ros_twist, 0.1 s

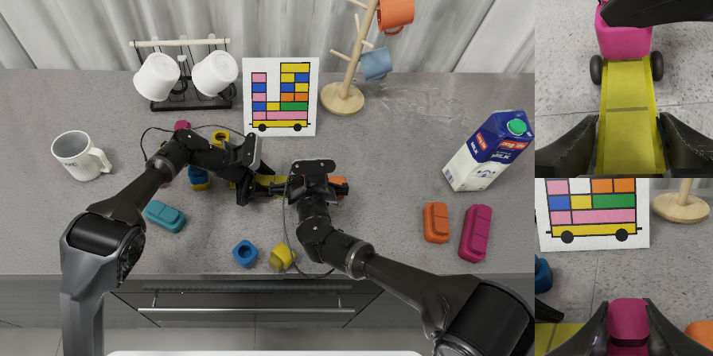R 416 -87 82, 91 -1 -42, -1 -100 -1, 26. L 421 -7 29, 0 -81 -58, -100 4 -6, 42. Camera -3 5 697, 55 -1 -84, 0 -100 1

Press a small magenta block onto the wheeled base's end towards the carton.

right_twist: {linear: {x: 0.003, y: -0.002, z: -0.032}, angular: {x: -0.03, y: 0.06, z: -0.02}}
right_gripper: {position: 0.000}
left_twist: {linear: {x: 0.000, y: 0.000, z: 0.000}, angular: {x: 0.00, y: 0.00, z: 0.00}}
left_gripper: {position: 0.000}
